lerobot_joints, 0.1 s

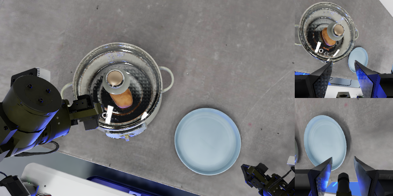R joints -11 67 42 -47 -26 16, 241 -270 95, 31 37 -87, -31 -83 -47, 41. L joints -34 74 89 -70 1 -60, 255 132 293, 45 -32 -83, 33 -80 49, 44. Camera 208 2 799, 20 6 -98, 29 -96 0
{"right_j1.pos": -10.8, "right_j2.pos": 66.8, "right_j3.pos": 42.1, "right_j4.pos": -47.3, "right_j5.pos": -26.1, "right_j6.pos": 16.3, "right_grip.pos": 46, "left_j1.pos": -33.6, "left_j2.pos": 73.6, "left_j3.pos": 89.2, "left_j4.pos": -70.4, "left_j5.pos": 0.9, "left_j6.pos": -60.0, "left_grip.pos": 50}

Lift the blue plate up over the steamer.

{"right_j1.pos": -9.7, "right_j2.pos": 69.6, "right_j3.pos": 43.5, "right_j4.pos": -48.1, "right_j5.pos": -25.2, "right_j6.pos": 17.8, "right_grip.pos": 34, "left_j1.pos": -34.3, "left_j2.pos": 76.7, "left_j3.pos": 93.3, "left_j4.pos": -73.5, "left_j5.pos": 2.1, "left_j6.pos": -62.9, "left_grip.pos": 36}
